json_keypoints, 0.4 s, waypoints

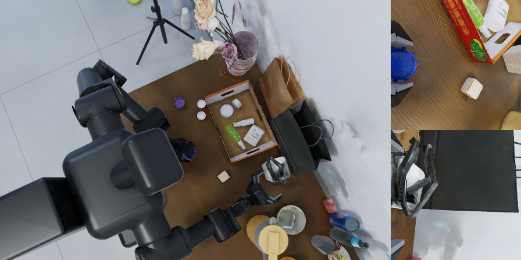R 456 -232 163, 95 14 -26, 14 -99 0, 107. L 190 33 66, 47 -39 -79, -64 -76 0, 53. Camera 183 -98 1488, 5 15 -99, 90 -43 -2
{"right": {"points": [341.9, -248.9, 194.7, 447.4, -169.6, 163.0, 465.5, -294.9, 163.0]}, "left": {"points": [133.5, 80.2, 160.5, 166.6, 4.8, 65.8, 214.0, 61.0, 66.2]}}

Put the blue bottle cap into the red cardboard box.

{"right": {"points": [341.9, -248.9, 194.7, 447.4, -169.9, 163.0, 465.5, -294.6, 163.0]}, "left": {"points": [204.8, 107.6, 210.1, 258.7, 53.7, 116.0, 276.5, 81.4, 116.1]}}
